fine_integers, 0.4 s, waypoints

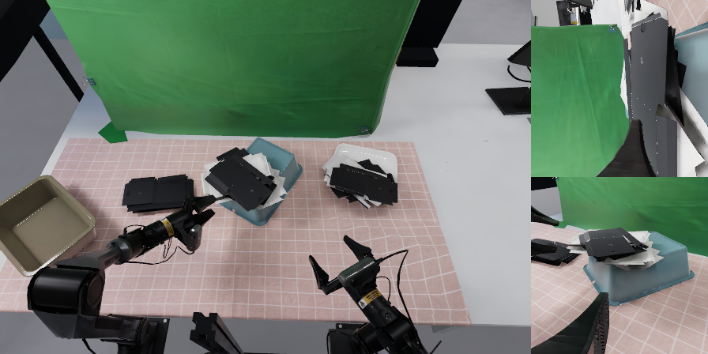R 174 -195 220, 85 50 -16, 51 -86 0, 100. L 321 129 159, 64 -72 -27, -19 19 -96, 58. Camera -101 -39 941, 56 1 -83, 2 -100 0
17367,-19490,22032,-20836,-5744,-17765,9980,32133,12938,15926,-8027,20628,-15752,5800

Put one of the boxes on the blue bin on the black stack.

17427,-19503,22028,-20845,-5768,-17743,9980,32177,11261,16815,-7314,20656,-16422,5861
